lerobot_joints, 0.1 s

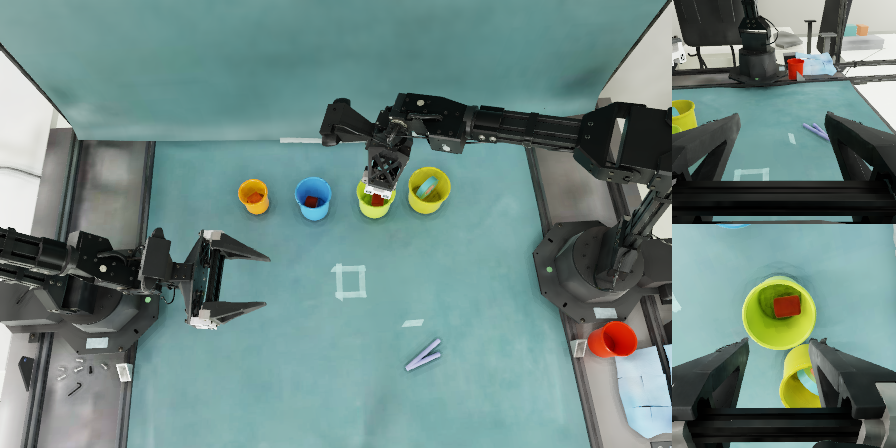R joints -25 13 4 0 67 -7, 181 -72 149, 4 10 -99, 95 -31 1, 46. L joints -4 -23 77 2 -54 -1, -30 145 219, -11 -99 1, -99 11 -1, 66. Camera -240 20 976, 37 0 -93, -6 -100 -2
{"right_j1.pos": -24.7, "right_j2.pos": 12.8, "right_j3.pos": 3.5, "right_j4.pos": 0.3, "right_j5.pos": 67.4, "right_j6.pos": -6.8, "right_grip.pos": 69, "left_j1.pos": -3.9, "left_j2.pos": -23.4, "left_j3.pos": 76.6, "left_j4.pos": 2.4, "left_j5.pos": -53.8, "left_j6.pos": -1.2, "left_grip.pos": 99}

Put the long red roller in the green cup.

{"right_j1.pos": -24.5, "right_j2.pos": 0.7, "right_j3.pos": 9.2, "right_j4.pos": 0.8, "right_j5.pos": 59.8, "right_j6.pos": -7.8, "right_grip.pos": 100, "left_j1.pos": -3.9, "left_j2.pos": -23.4, "left_j3.pos": 76.6, "left_j4.pos": 2.4, "left_j5.pos": -53.8, "left_j6.pos": -1.2, "left_grip.pos": 100}
